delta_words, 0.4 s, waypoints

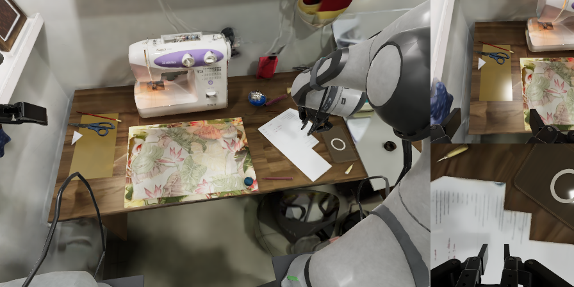R 373 746 560, -1 100 4, 67 4 -74, 24. L -392 425 323, -4 88 48, 99 -1 11, 88. Camera 817, 3 84 55, 100 -3 0

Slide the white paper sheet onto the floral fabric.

R left 65 down 8 away 72 tipnear 2 cw 4 tipright 1 close 1
